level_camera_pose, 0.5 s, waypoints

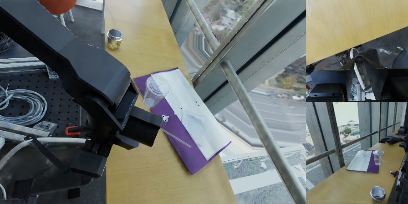R 0 416 130, 5 100 -2, -19 -1 -98, 20. Camera 518, 28 79 55, 94 -33 0
R500604282505600498481499402020

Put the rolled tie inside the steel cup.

R516603337517598503525498403000
